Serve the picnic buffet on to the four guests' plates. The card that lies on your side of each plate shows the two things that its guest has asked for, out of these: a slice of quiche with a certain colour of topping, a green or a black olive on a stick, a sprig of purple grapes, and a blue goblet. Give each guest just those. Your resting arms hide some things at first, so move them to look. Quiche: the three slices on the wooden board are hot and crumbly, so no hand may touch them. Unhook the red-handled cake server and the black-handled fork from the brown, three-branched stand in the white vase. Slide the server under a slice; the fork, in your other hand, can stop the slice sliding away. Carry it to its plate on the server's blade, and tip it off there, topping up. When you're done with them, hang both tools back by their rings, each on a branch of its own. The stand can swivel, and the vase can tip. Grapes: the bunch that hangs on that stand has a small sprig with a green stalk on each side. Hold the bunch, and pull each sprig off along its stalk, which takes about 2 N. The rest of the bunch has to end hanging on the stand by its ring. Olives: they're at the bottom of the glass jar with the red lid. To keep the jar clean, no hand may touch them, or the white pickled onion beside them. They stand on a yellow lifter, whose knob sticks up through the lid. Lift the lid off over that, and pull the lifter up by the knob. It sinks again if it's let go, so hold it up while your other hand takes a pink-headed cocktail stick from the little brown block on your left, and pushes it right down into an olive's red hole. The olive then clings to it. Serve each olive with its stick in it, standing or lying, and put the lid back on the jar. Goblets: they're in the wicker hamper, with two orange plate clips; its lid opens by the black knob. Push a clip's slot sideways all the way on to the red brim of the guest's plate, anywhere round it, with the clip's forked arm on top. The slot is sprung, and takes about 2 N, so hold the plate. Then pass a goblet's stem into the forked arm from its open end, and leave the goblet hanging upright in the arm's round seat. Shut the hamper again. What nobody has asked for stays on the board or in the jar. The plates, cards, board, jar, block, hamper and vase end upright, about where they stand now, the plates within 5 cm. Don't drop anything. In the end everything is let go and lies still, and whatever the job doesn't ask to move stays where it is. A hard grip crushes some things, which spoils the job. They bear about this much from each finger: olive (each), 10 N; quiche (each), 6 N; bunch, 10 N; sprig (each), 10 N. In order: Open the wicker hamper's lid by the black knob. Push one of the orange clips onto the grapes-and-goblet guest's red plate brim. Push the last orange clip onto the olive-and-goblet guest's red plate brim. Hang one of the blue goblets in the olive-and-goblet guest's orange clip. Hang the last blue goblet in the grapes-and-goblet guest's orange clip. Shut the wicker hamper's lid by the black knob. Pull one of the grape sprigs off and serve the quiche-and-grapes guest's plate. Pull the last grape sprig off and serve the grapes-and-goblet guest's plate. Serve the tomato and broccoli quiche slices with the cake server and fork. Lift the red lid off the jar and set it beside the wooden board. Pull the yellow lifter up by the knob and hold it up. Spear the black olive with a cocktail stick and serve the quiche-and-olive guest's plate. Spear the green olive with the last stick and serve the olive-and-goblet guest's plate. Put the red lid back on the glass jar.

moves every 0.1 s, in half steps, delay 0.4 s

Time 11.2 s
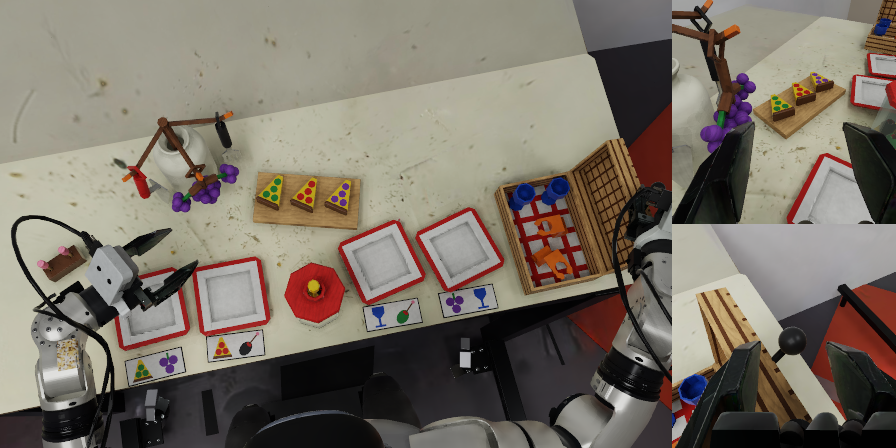C573 R601692325528543586595499469039e570684249 L449697307573523564566502425045e425697236

R480494469482480500500 L576516517489506512500
R482494471482480498500 L577516513491506512500
R483494474482480498500 L577516511491506512500
R484498472482480498500 L579518511491504512500
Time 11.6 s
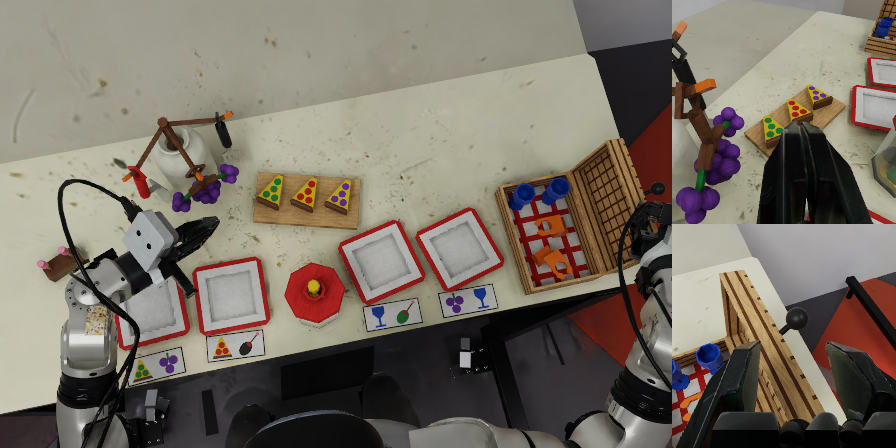C573 R598689318521551584598495479039e572680245 L460695315573530561564502423000e426695246

R488498473482480498500 L577518511491504512500
R487500475482480498500 L577518511493506515500
R486500479482480498500 L577516511493506515500
R488502481484484499500 L575518512491504512500
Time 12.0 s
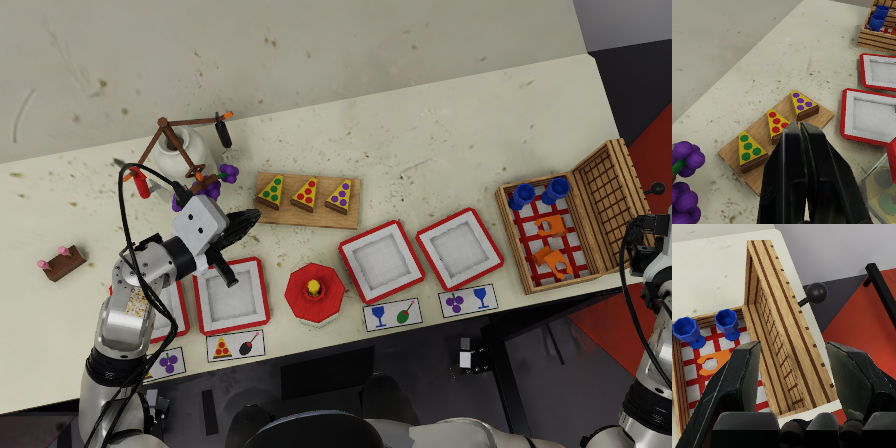C573 R594689313510561579599493493039e573674241 L474697317574537557561501420000e431695254

R487506483484484499500 L575520512491504512500
R487510485482482498500 L575520512491504514500
R488510487482482496500 L573518512493504515500
R490516492482482496500 L573518512493502515500
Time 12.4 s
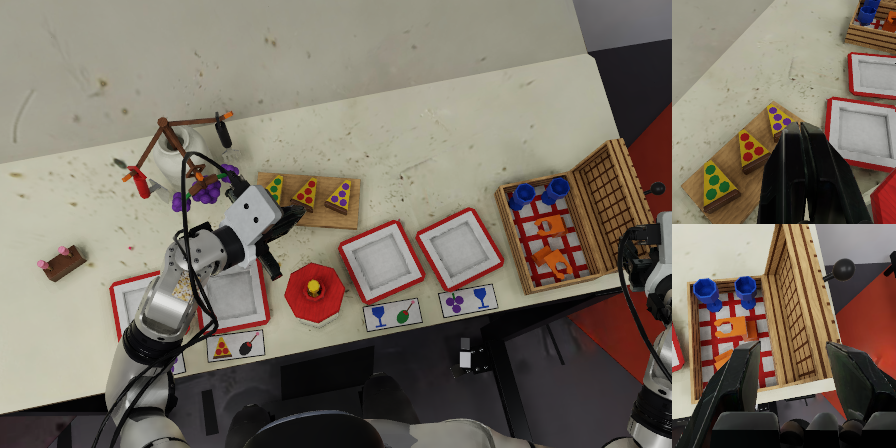C573 R590689309501570572599491507039e574669239 L488699319573544552557502418000e438694262

R489520494482484498500 L575518514493504515500
R487524495482484498500 L573518514493504515500
R488530497480484498500 L572522510493504515500
R487534501480484498500 L575524504495504513500
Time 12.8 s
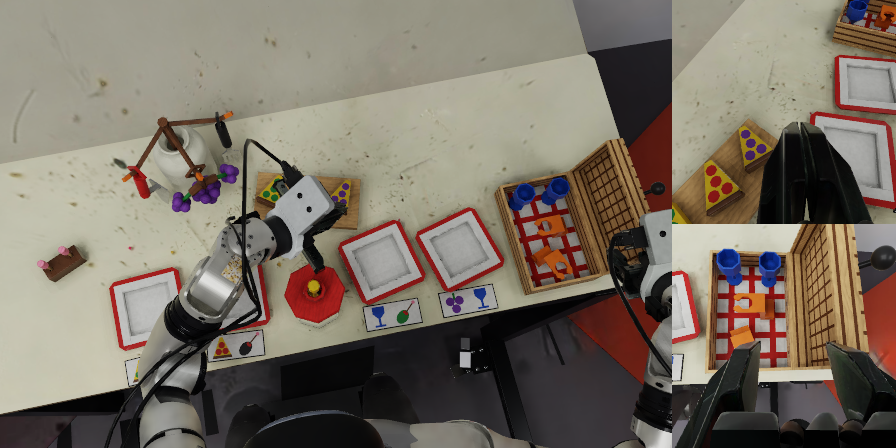C573 R587691306494577563597491521039e574665239 L502701321572551547554501416000e448692269

R489534504480484498500 L573522502495504513500
R489536502480484498500 L569528493497504514500
R487538503480484498500 L565534484497504512500
R487536503480484498500 L562536479498504510500
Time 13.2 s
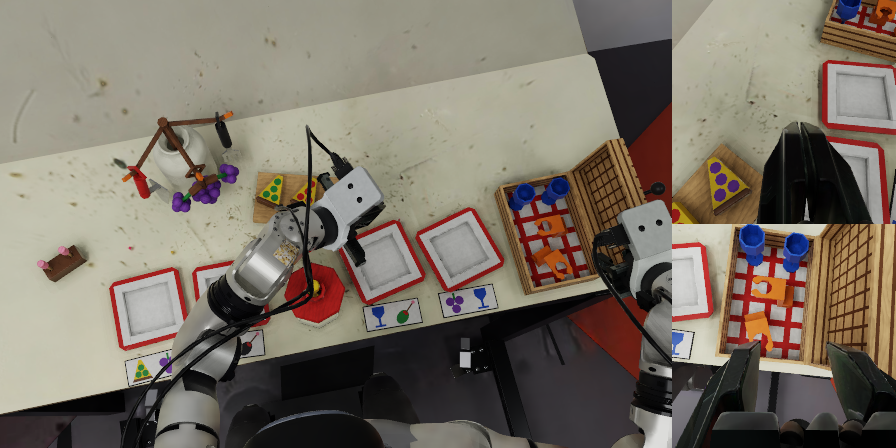C573 R583695306488584553594492534039e574662241 L515704322570558542552499414000e459689273

R485540505480484500500 L557540482500504510500
R487540505482486500500 L551542484500502508500
R489538506484488500500 L543540489502502509500
R498528502488494499500 L530526492503502505500
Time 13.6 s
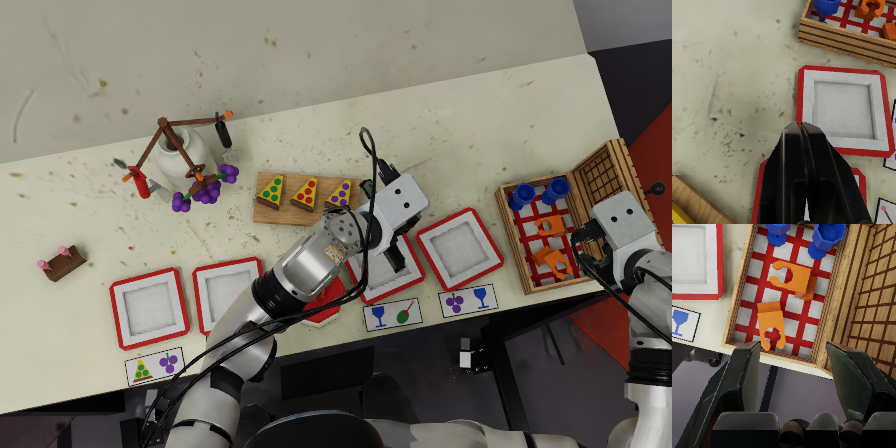C573 R579701307484590540588495546039e573659247 L527710320568564537550498413000e469687274

R503526503494500501500 L519526498503502505500
R505526503 L516520503505502503500
R505526505 L516524501505504503500
R507524504500504500500 L512518503505504503500
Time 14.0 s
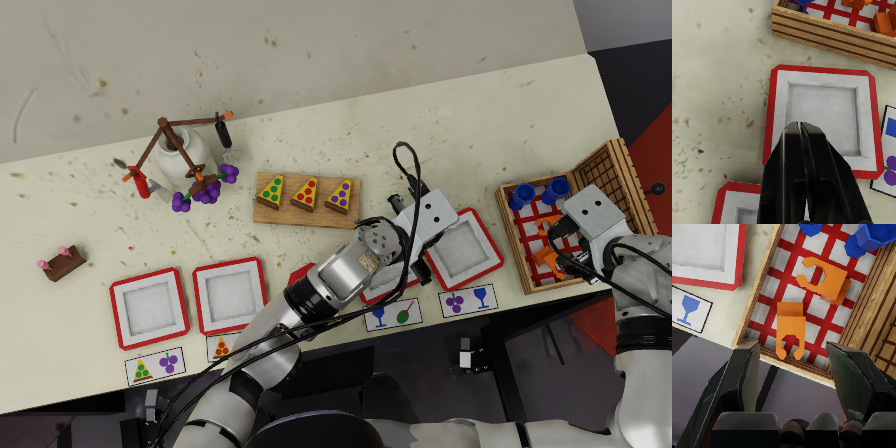C573 R575708308481594527582500557039e571656253 L535717317566567535549497413000e476687272

R509518504 L512512501506504501500
R511514505 L513510499506504501500
R511514505502506500500 L515510499506504501500
R511514506 L515514499503504503500
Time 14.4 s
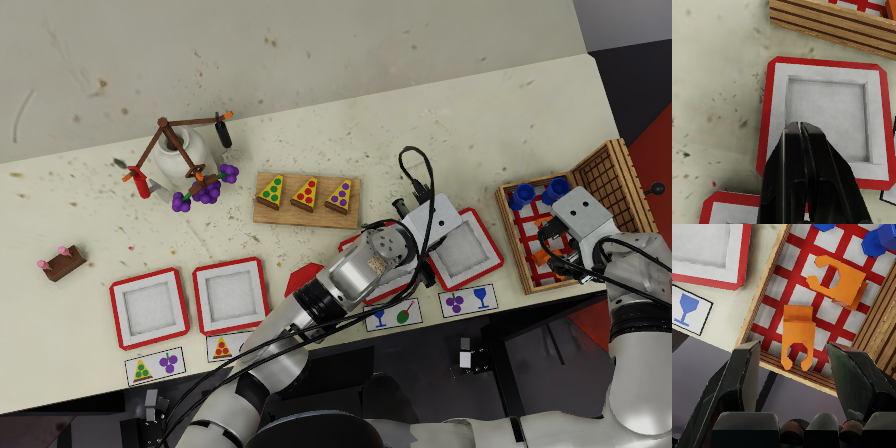C573 R574712308480595524581502559039e569654256 L537722317565568535550498413000e478686271

R513508507502506498500 L513510499503504503500
R515500507502506498500 L510500500505504503500
R518496504502506498500 L506496499506504501500
R516496503502506498500 L509494498504504501500
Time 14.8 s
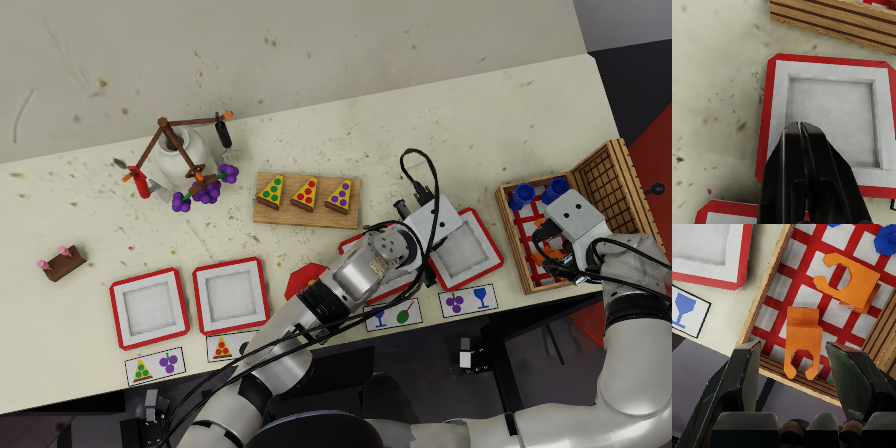C573 R573716308479595523580503560039e568652259 L538724318565568536550498413000e479686270

R516496501502506498500 L509492498504504501500
R516496501502506498500 L507494497503504503500
R514498501502506498500 L507496497
R508498500 L505498497
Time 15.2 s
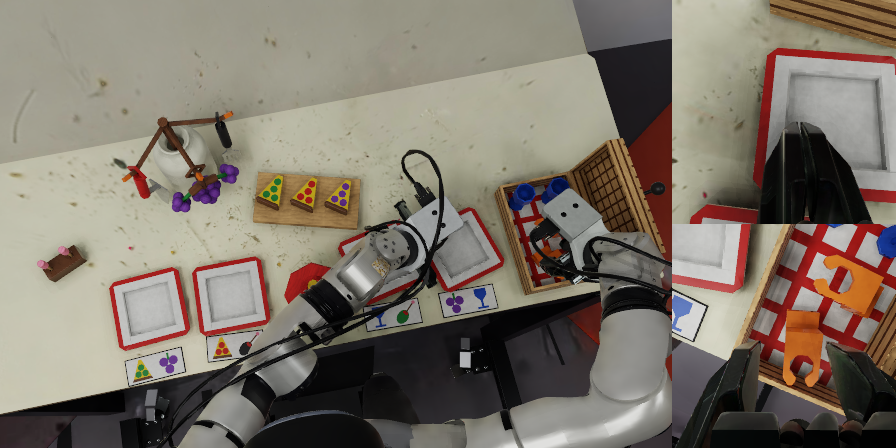C573 R573717309479595523580503560039e566652261 L538726318564568535550498413000e481685270

R504498501
hold
hold
hold
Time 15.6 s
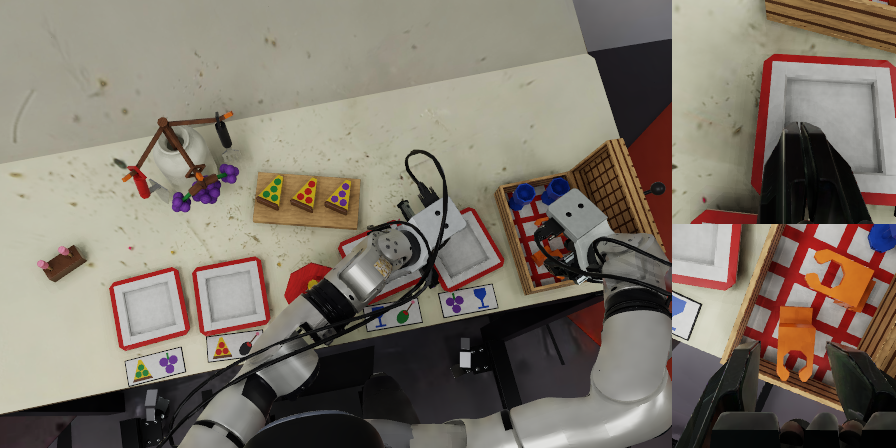C573 R574717309480595524581502558039e567652261 L539725318564568535549499413000e481685270

hold
R500508500 L500502500
R500512502500502498500 L500504500
R499514506 L500506500
R496514507502504500500 L500510500
R496516507 L500510500
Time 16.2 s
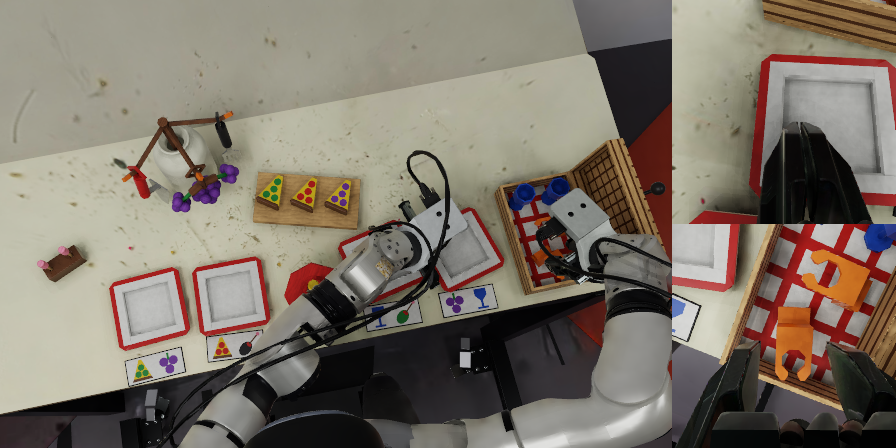C573 R575717309480595524582502558039e567652261 L539725318564568535548500412000e481685270

R498514510504506501500 L498512500500500498500
R500512510504506501500 L498510500
R498506510504504501500 L498508500
R498508510 L498506502
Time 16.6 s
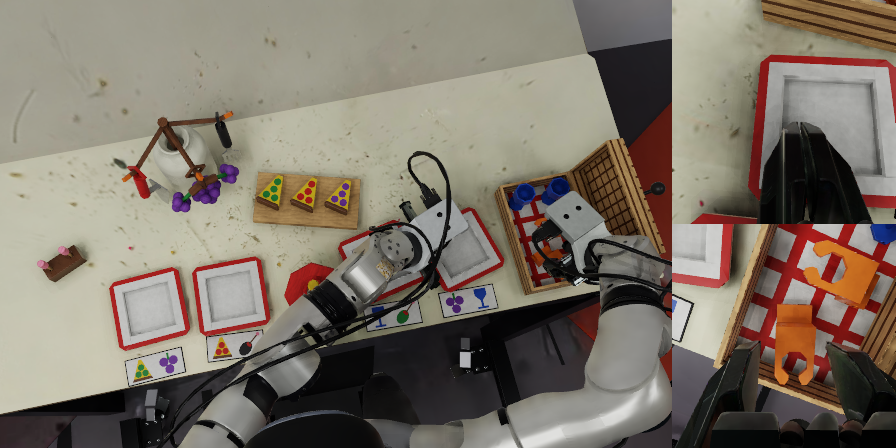C573 R575720309482596523582502557039e565652263 L539726318564568535548500412000e482685270

R498510508 L500510502
R498514508 L498512502
R498510510 L496516499
R498510510e502512500 L498512500
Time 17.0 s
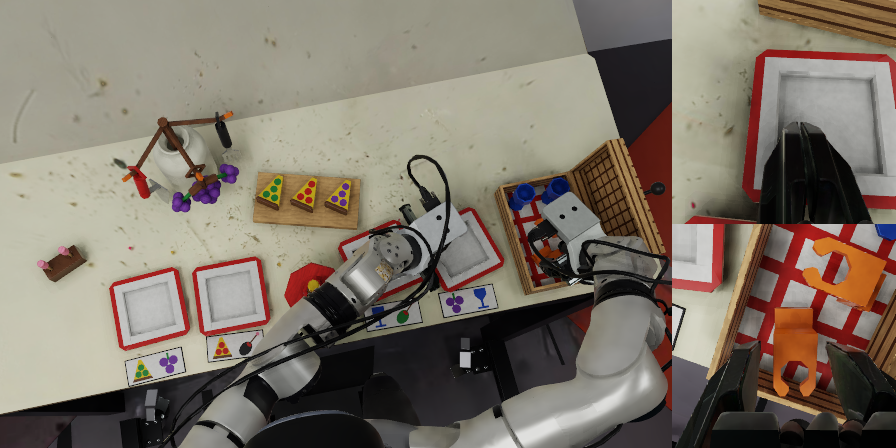C573 R574722310483596524583501555039e564652266 L539727317565567535548500412000e482686270

R500504508e505508495 L498512500
R500496510 L498508500
R502492509 L498504500
R506496501
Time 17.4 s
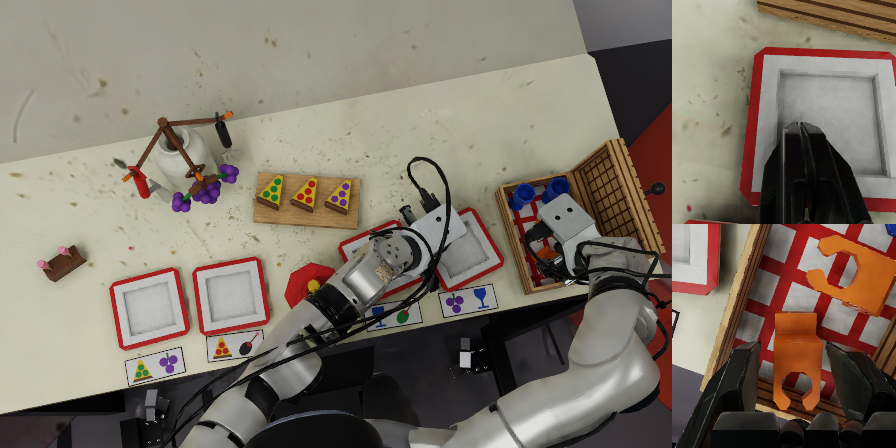C573 R574725310483596523583502555039e563653268 L540729317565567535548500412000e482686269

R506498499
R504498499 L498504502
R504498499 L498504502
L498504502
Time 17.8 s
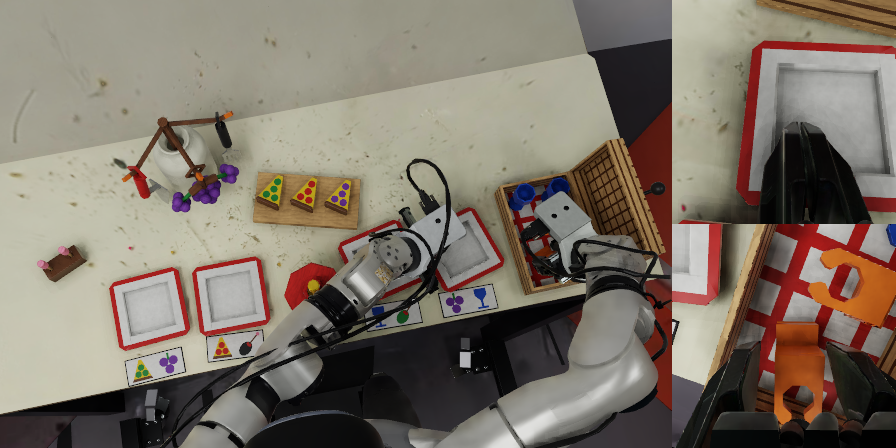C573 R573726311482595524583501556039e563655268 L540730317565567535548500412000e482686269

hold
hold
hold
R500500500500500500492
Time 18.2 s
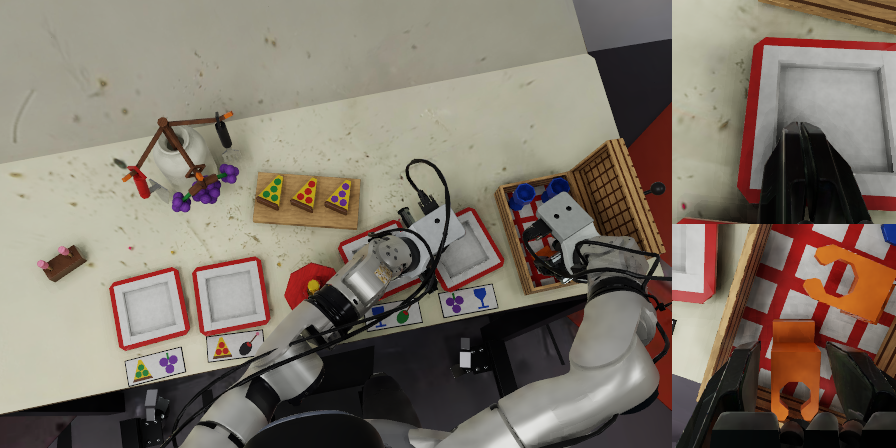C573 R574725311483595525584501555039e564655267 L539730317565567535548500412000e482686269

R500500500500500500492
R500500500500500500484
R500500500500500500484
R500500500500500500484
R500500500500500500484
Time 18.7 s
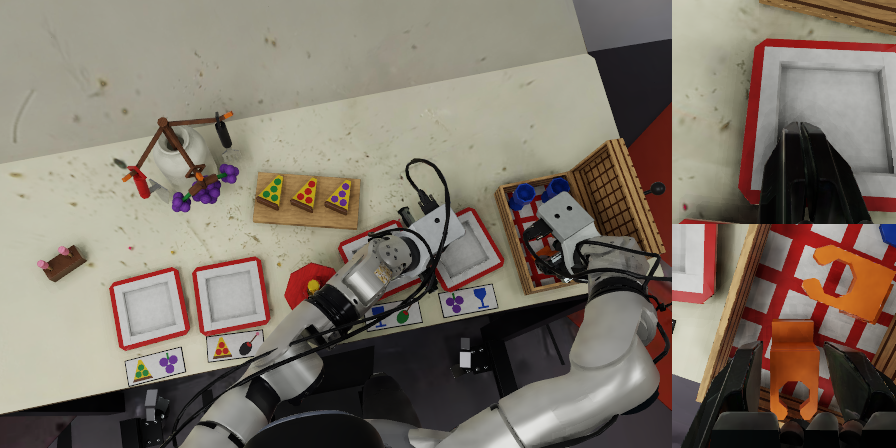C573 R574725311483595525584501555035e564654267 L539730317565567536548500412000e483686269

R500500500500500500492
R500500500500500500492
R498470500500500500492 L500502500
R498440500 L500504500
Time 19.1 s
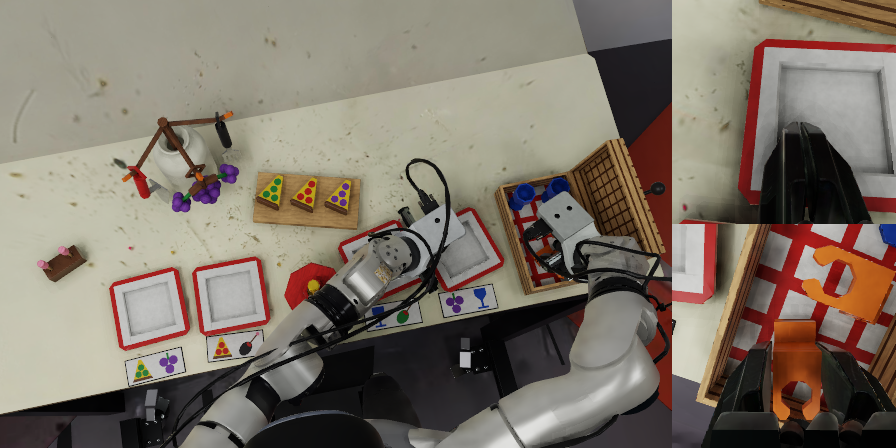C573 R574725311483595525584501555026e564654267 L539730317565567536548500412000e483686269

R500454492
R484472470491500496490 L500504500
R462468461493502496490 L498504502
R455462463 L498506502
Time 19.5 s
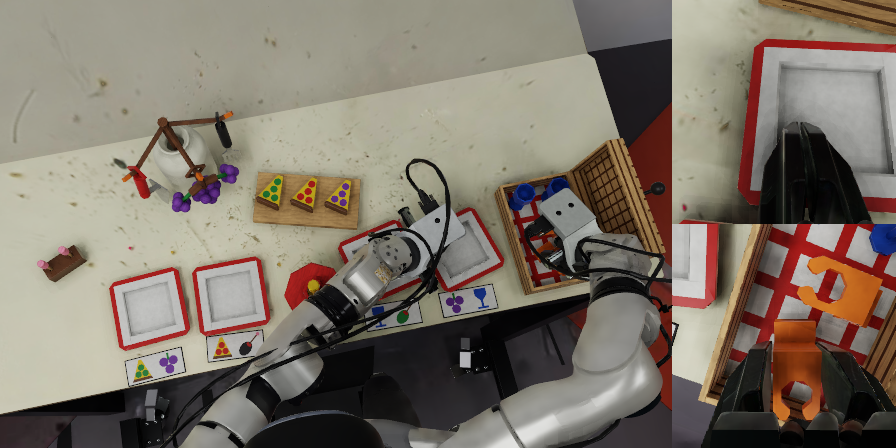C573 R574721313482594528584500554026e565654265 L539730317565567536548500412000e483686269

R448482456493502494490 L498506502
R440492458495502493490 L498506502
R428498455499504496490 L498508500
R429514460498502498490 L496508499
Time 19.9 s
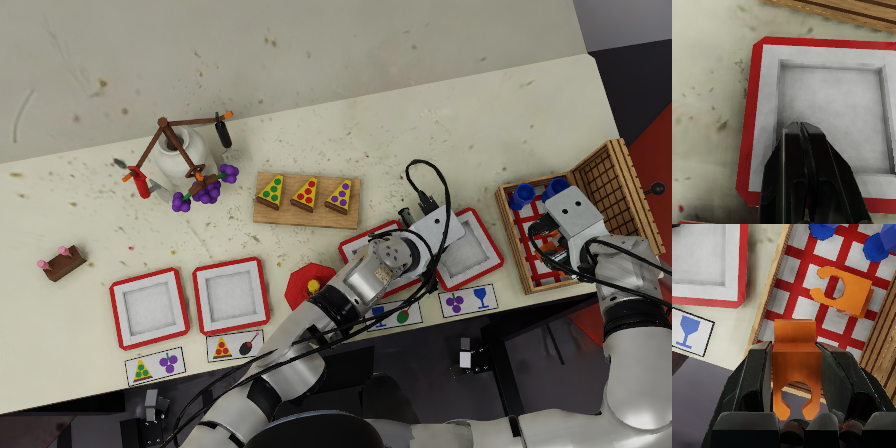C573 R570714309481594528586502552026e569654256 L539731317565567535548500412000e483685269

R438526464 L496508499
R450534468500500500490 L494508499
R457530472500502500490 L494508499
R467518484 L494508499
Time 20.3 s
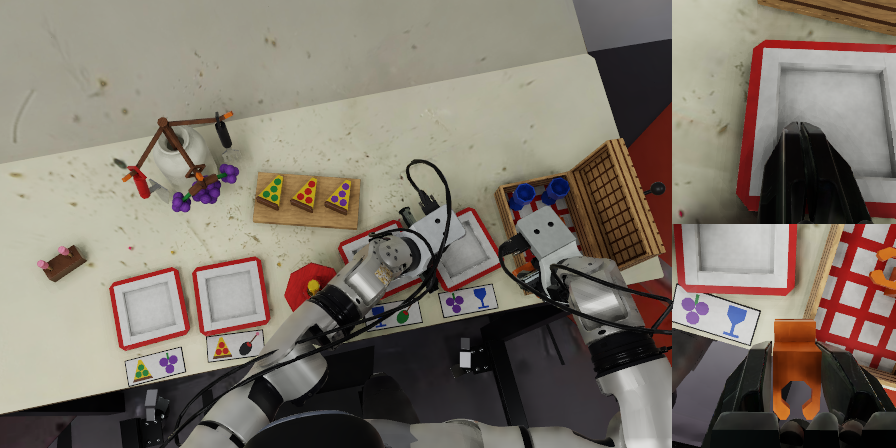C573 R561714301485595526588501548026e572658249 L540731317566566536548500412000e484685269

R477518495 L494508499
R485518503 L494508499
R486518507 L494506499
R488516508 L496506499
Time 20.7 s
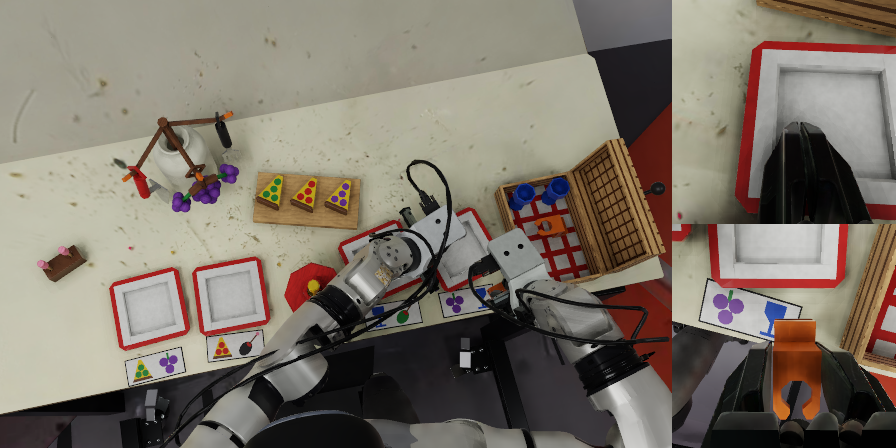C573 R554719296486595527589500545026e573661248 L540731317566566536548500412000e484685269

R490514506 L498504500e504494501
R490514506 L496506499
R490512506 L496504499
R492512507 L498504498
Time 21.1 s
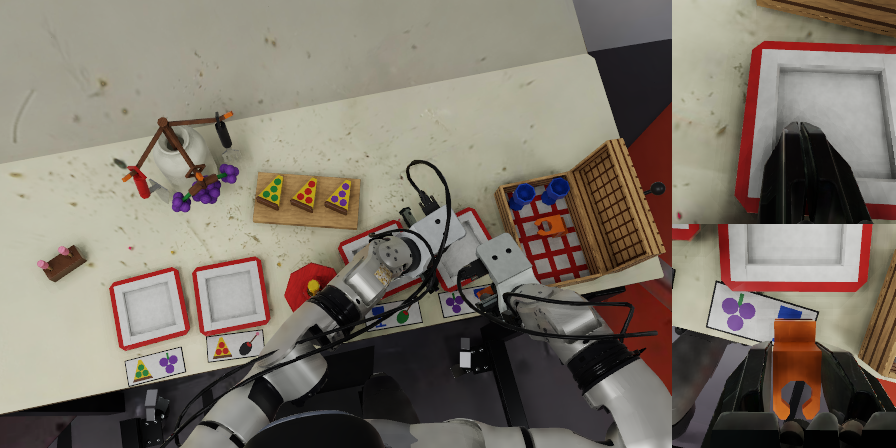C573 R551722296486595526589500546026e573660249 L540731317566566536548500412000e484685269

R493506505 L498504498
R495500503 L496504499
R495496503 L496504499
R495496503 L496504499
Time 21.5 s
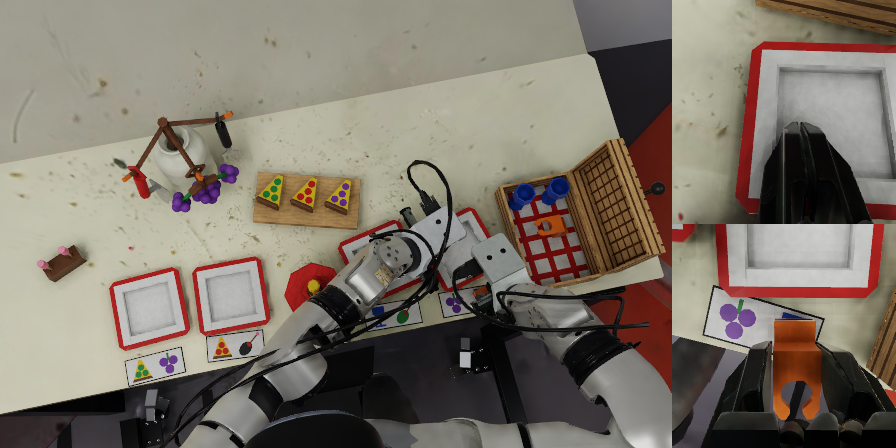C573 R550725296486595526589500546026e572658251 L540731317566566536547501412000e484685269

R495496503 L498504498
R495496503 L498504498
R495496503 L498504500
R496498501 L498504500
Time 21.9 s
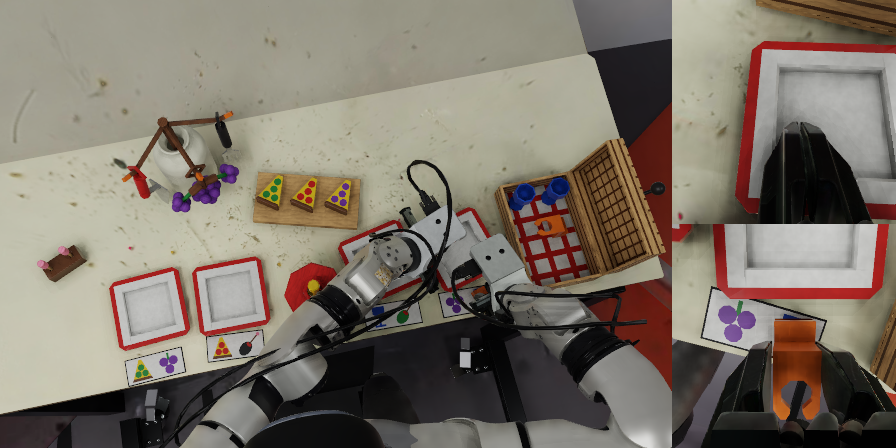C573 R550726297486595526589501545026e572658252 L540731317566566536547501412000e484685269

L496504499
L498504500
L498504498
R495500503 L496504499
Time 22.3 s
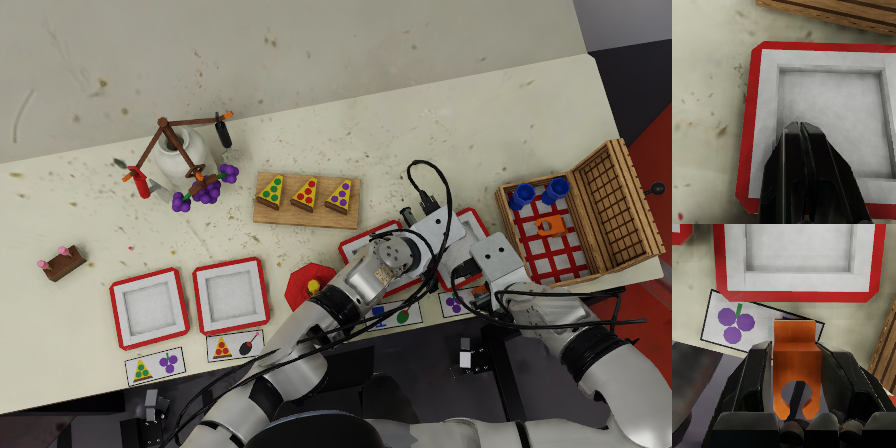C573 R550726297486595527589500546026e571658253 L540731317566566536547501412000e484685269

R490498508 L498504498
R488500510502502502490 L498504498
R492500507 L498504498
R496502509 L496504499
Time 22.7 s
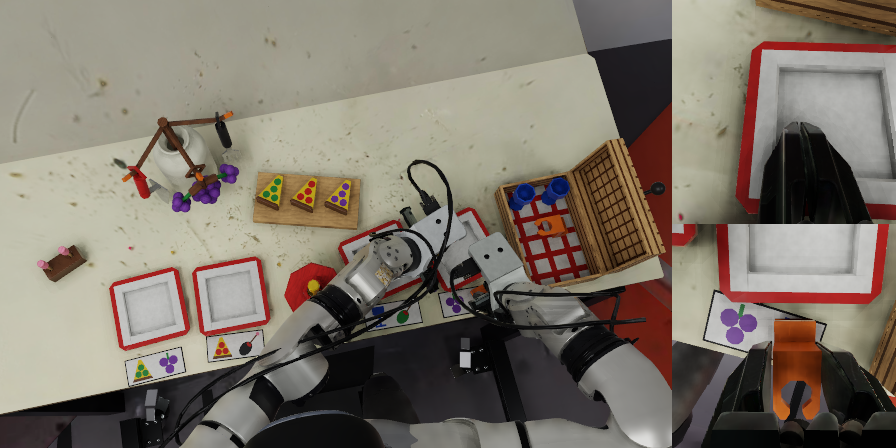C573 R550726297486595527588500547026e571657253 L540731317566566536547501412000e484684269

R500500508 L496504499
R501500506 L498504498
L498504498
L496504499
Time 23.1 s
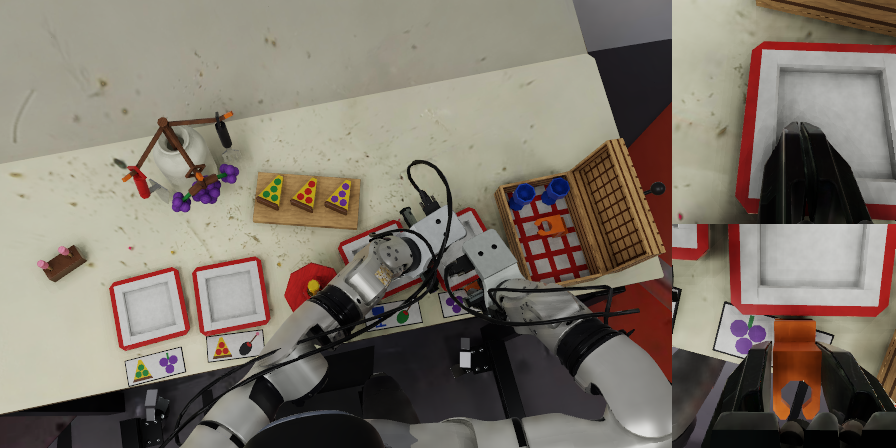C573 R548725298484595527588501547026e570655255 L540731317566566536547501412000e484684269

L496504499
R504500501 L498504498
L498504498
L498504500
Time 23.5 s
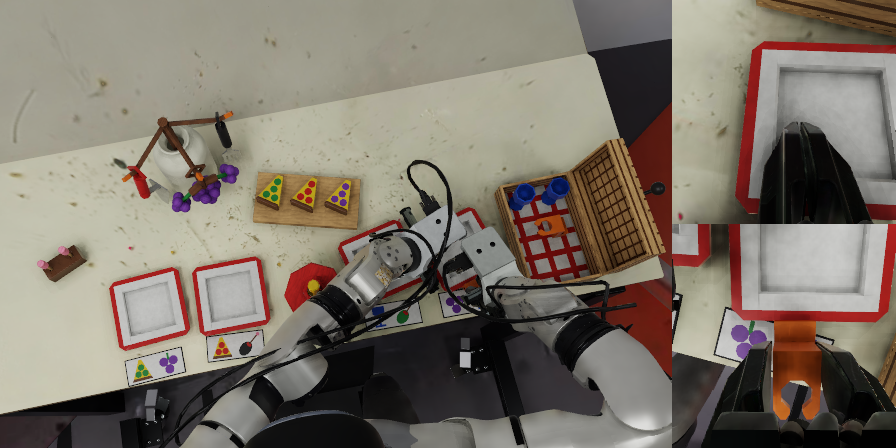C573 R547725299484595527588501547026e570654256 L540731317566566536547501412000e484685269

L496504499
L496504499
R503500503 L498504498
R507500504500504502490 L496504499
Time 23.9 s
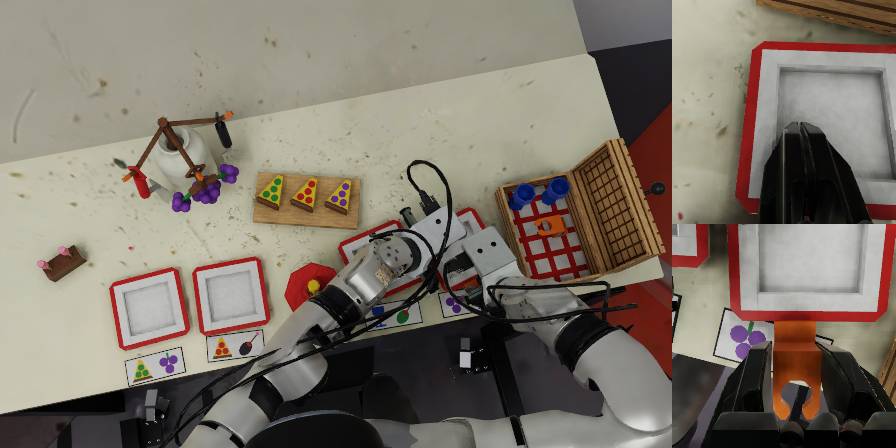C573 R547725299484595527589501546026e570655256 L540731317566566536547501412000e484685269

R502500509 L496504499
R498500508 L498504498
R497500505 L498504498
R497500503 L498504500
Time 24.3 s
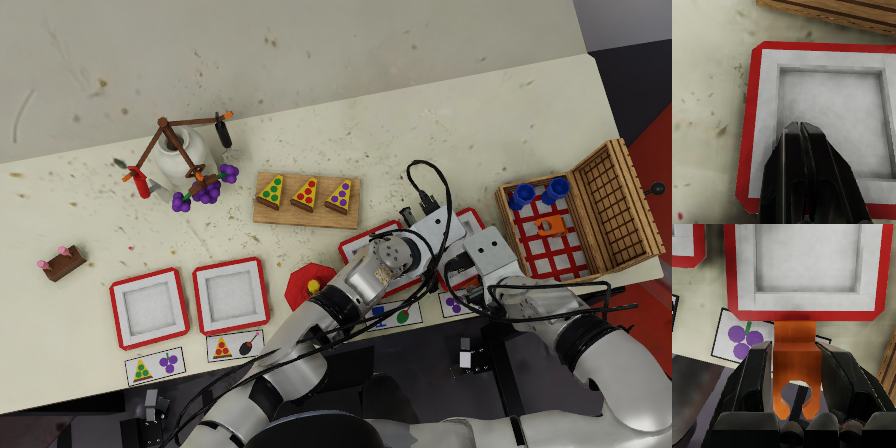C573 R548725299485595528589501545026e570654256 L540731317566566536547500412000e484685269

R498498502 L498504500
R496498501 L496504499
L496504499
R496498501 L498504498
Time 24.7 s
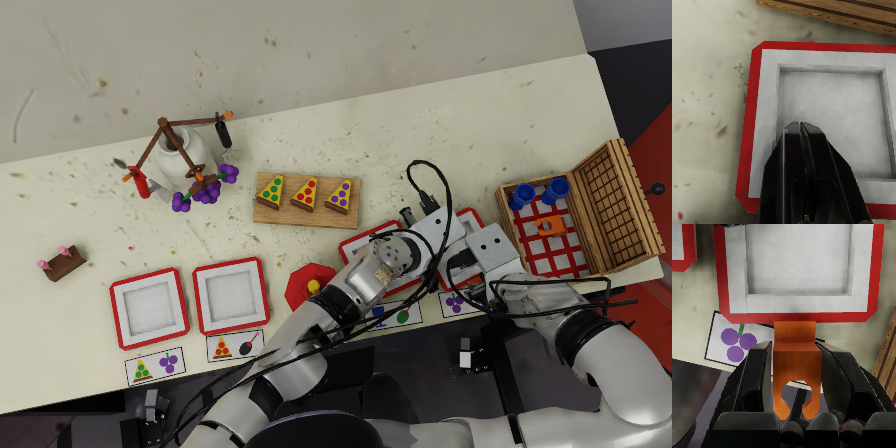C573 R549726300485595527590501544026e569653257 L540731317566566536547501412000e484685269

L498504498
L496504499
L496504499
L498504498
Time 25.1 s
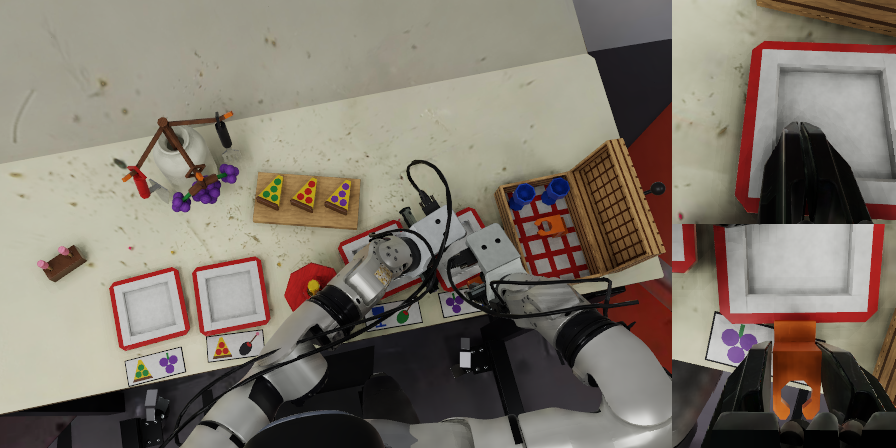C573 R549726300485595527590501544026e569654257 L540731317566566536547501412000e484685269

R498500498502498500490 L498504498
R497498495503498503490 L498504500
R496498499 L498504498
L496504499
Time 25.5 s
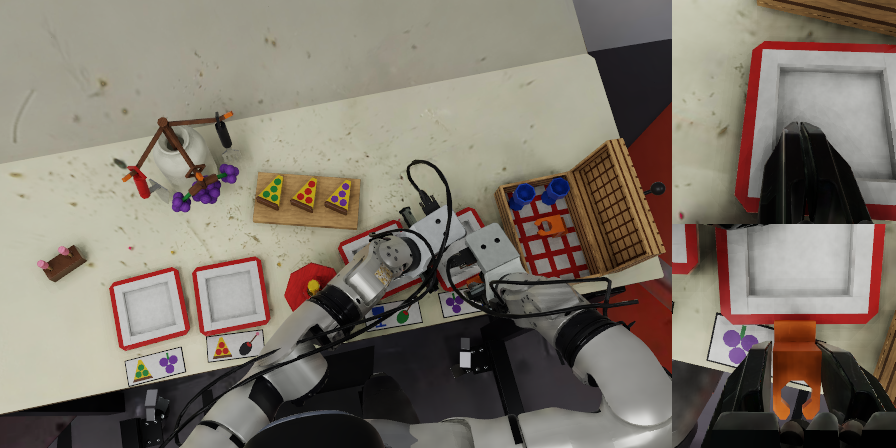C573 R548725300485595528590502544026e569654257 L540731317566566536547501412000e484685269

L498506498
L498504498
L496506499
L498504498
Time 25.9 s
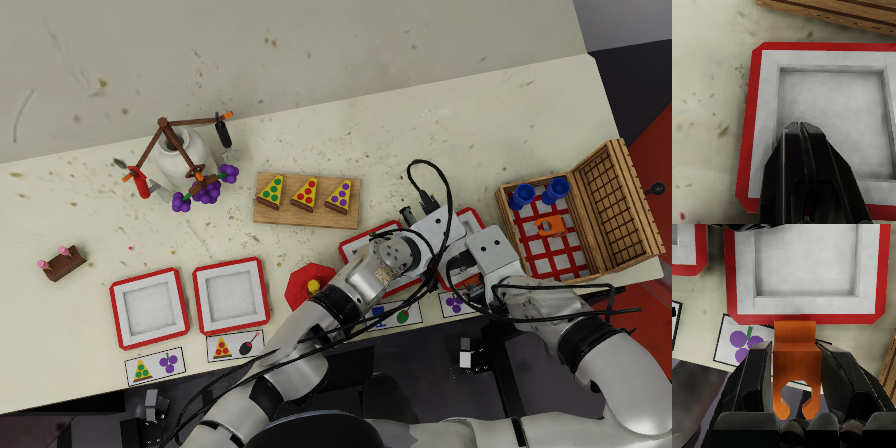C573 R547725300483594529589503545026e570655255 L540731318566566536547501412000e484684269

L497506497
L497506497
L498504498
L497504497
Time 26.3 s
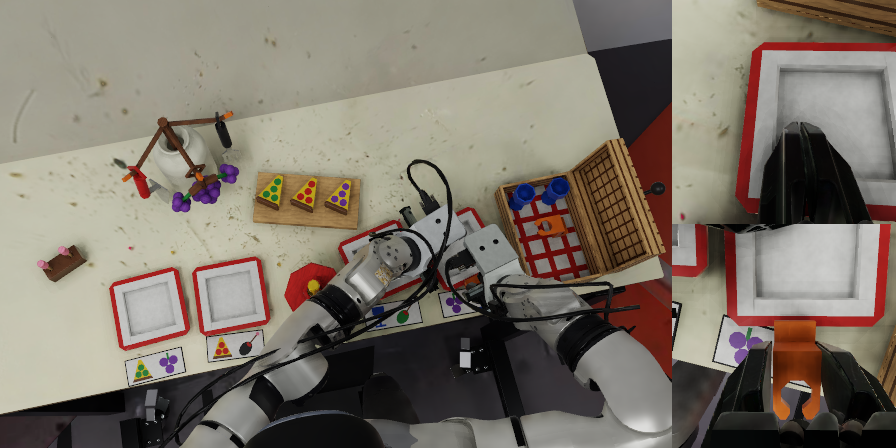C573 R547725300483594529589502545026e570655256 L540731318566566536547501412000e484684269

L497504497
L499504496
L496504499e504494501
L498504498
L498504498
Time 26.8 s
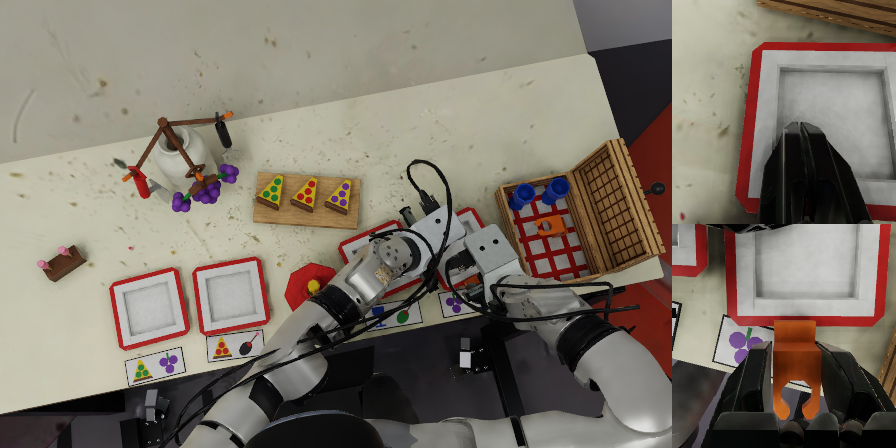C573 R547725300483594529589502545026e570655256 L540731318566566536547501412000e484684269

L498504500
L498504500
L498504498
L498504498
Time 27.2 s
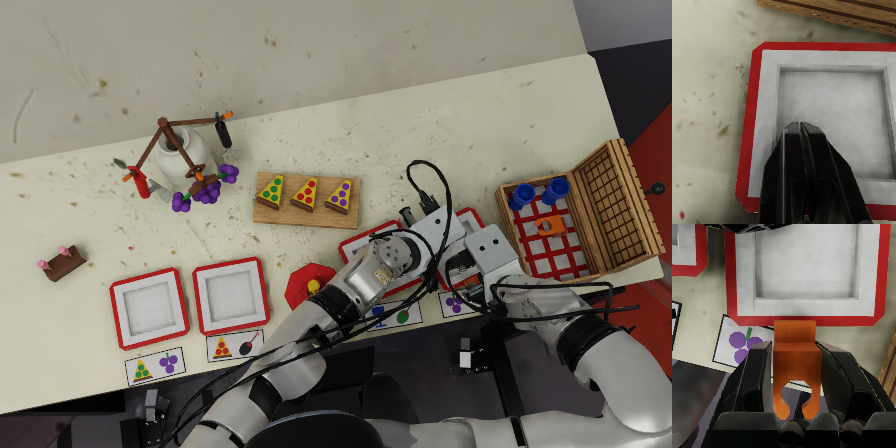C573 R547725300483594529589502545026e570655256 L540731317566566536547501412000e484685269

L498504498
L498504498
L498504498
L497502497488488497500
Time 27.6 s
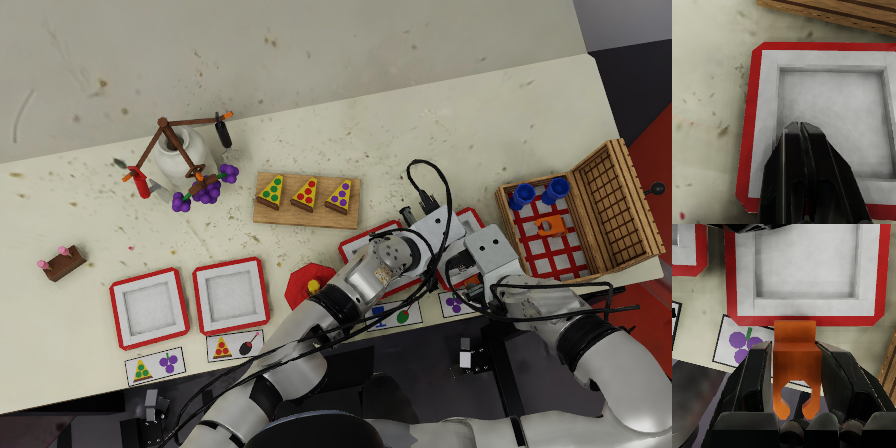C573 R547725300483594529589502545026e570655256 L540731317566566536547501412000e484684269

L493500496481478494500
L493498496473470492500
L493496494474468490500
L493496496474466490500
L497492495474468488500
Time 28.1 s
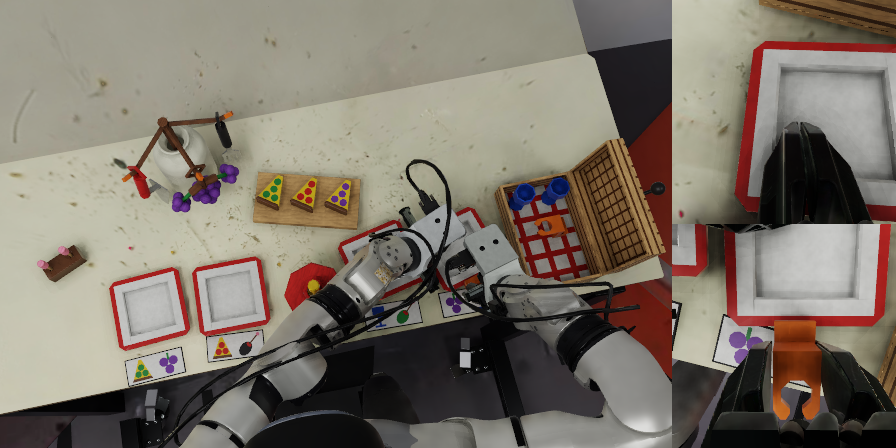C573 R547725300483594529589502545026e570655256 L540731317565566537550498413000e484685269

L494492499474468488500
L496492499476468489500
L498496498480472489500
L501498496483478492500
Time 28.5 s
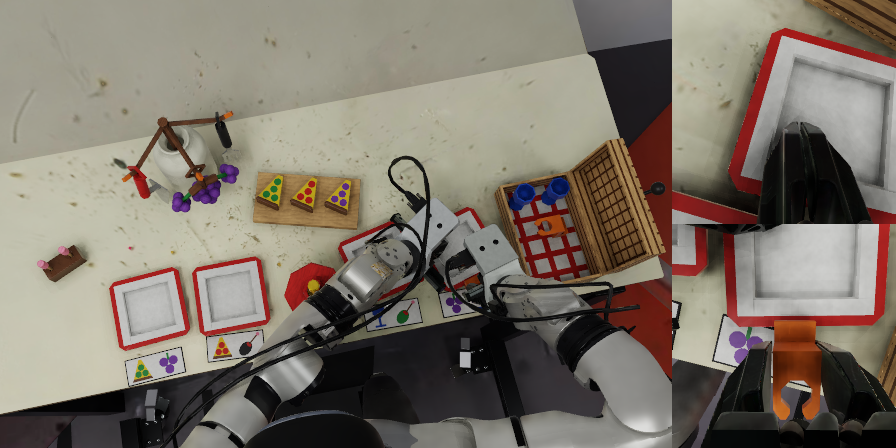C573 R547725300483594529589502545026e570655256 L538730317561569539565483426000e482686269

L503502497485480493500
L501504496485480495500
L503504497489486495500
L501504496494494499500
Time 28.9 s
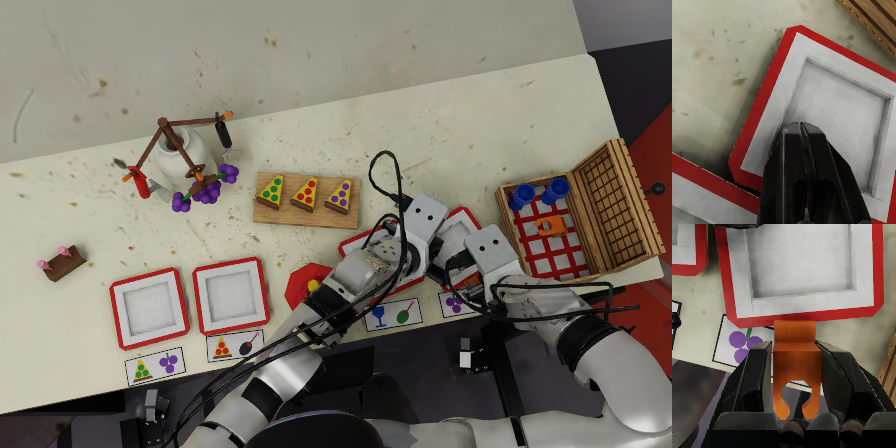C573 R547725300483594529589502545026e570655256 L537730317558571540576471442000e482687268

L501504496
L501504496
L501502496
L501502494
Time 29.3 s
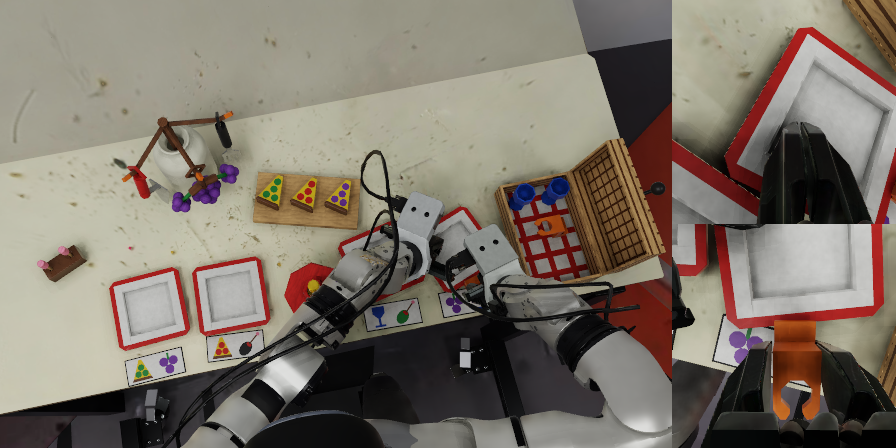C573 R547725300483594529589502545026e570655256 L537730317556572541580465451000e483687268

L501504496
L501502496
L501504496
L501504496
R495500505502494500490 L501502496
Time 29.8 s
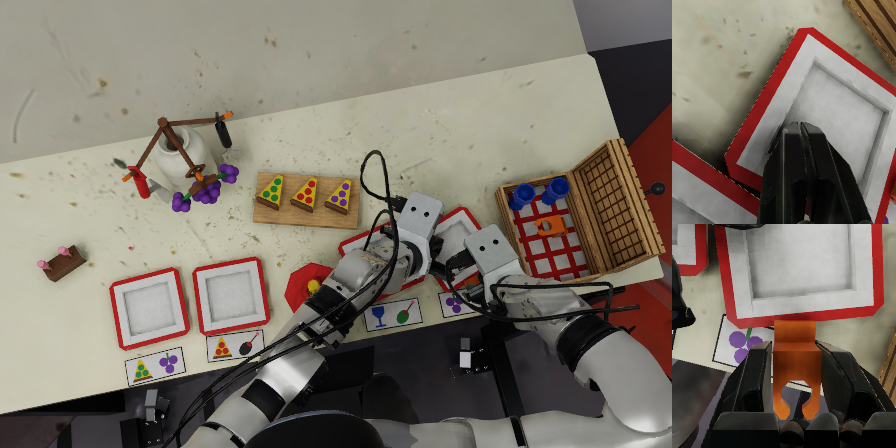C573 R547725300483594529589502545026e570655256 L537730317556572541580465452000e483687268

R492500510502490500490 L501502496
R492500510502490500490 L501502496
R494500511503490503490 L501504494
R490498516505490503490 L501504494
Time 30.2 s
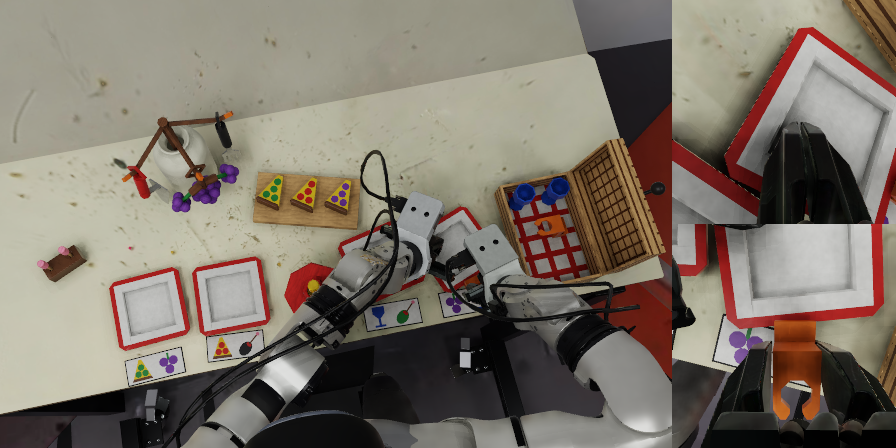C573 R547725300483594529589502546026e570655256 L537730317556572541580465452000e483687268

R490496516505490503490 L501502496
R491496514505494503490 L501502494
R496498507 L501504494
R496496507 L501502494
